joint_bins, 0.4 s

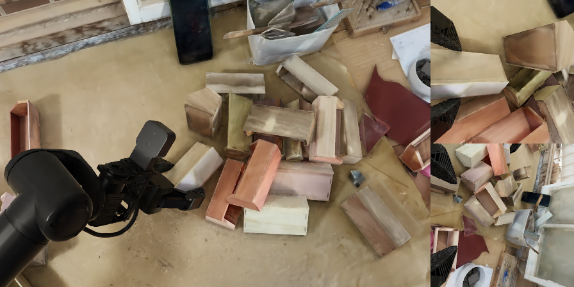R joints 23 -24 -70 -151 5 74 97, 266 -436 200, 73 34 -59, 41 -91 -1, 95. L joints -64 39 -65 -108 85 65 11, 431 -17 16, 19 -55 -81, -85 -51 15, 74. Camera 153 17 944, 33 -11 -94, -31 -95 0

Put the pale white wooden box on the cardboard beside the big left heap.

128 128 128 128 128 128 128 255 118 136 136 124 141 138 126 126
